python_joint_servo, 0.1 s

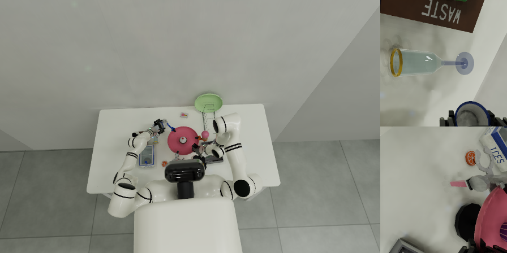R joints 107 89 -43 111 -23 -37 -98, 334 -68 115, 37 35 -86, 64 57 51, 6. L joints -33 -115 -86 -61 -40 39 75, 537 126 97, 65 -36 -67, 76 27 60, 49. Camera -187 -10 1438, 46 -3 -89, -9 -100 -1
right.servo_j([1.874, 1.562, -0.744, 1.944, -0.397, -0.645, -1.707])
right.gripper.move(0.006)
left.servo_j([-0.569, -2.014, -1.502, -1.070, -0.701, 0.672, 1.303])
left.gripper.move(0.049)

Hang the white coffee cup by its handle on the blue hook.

right.gripper.move(0.000)
left.servo_j([-0.557, -1.995, -1.399, -1.084, -0.682, 0.624, 1.208])
left.gripper.move(0.007)
